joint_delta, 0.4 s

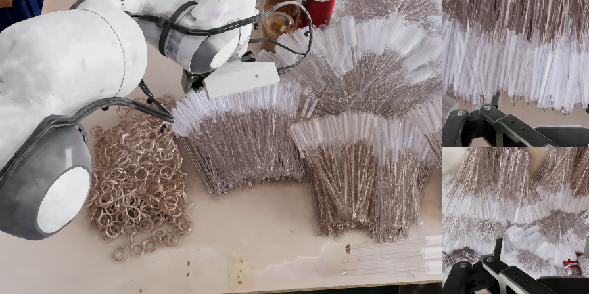R joints -4 -63 -8 -161 -4 125 -9, 344 -445 388, 46 -2 -89, 0 100 -3, 88. L joints -30 54 -3 -71 11 128 -57, 663 -4 48, 11 6 -99, -30 95 2, 88. Camera -3 4 890, 53 -1 -85, -2 -100 0

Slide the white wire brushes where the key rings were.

L471414493348512536490499
